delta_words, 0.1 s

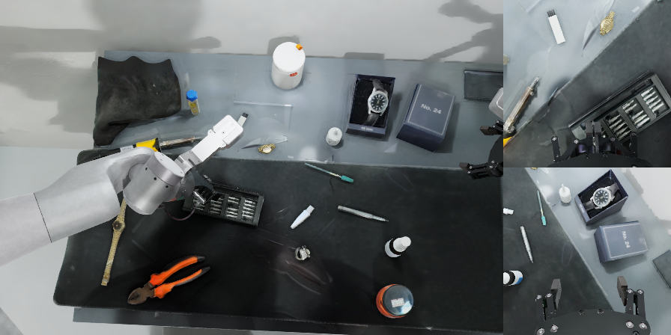R 393 1006 302, -48 82 31, 54 0 84, 71. L -92 1151 279, 24 94 25, 72 0 -69, 2. Camera 1208, 0 97 26, 100 0 0

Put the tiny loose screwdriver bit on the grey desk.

R right 0 tipaway 0 L right 15 up 2 away 30 ccw 6 close 2
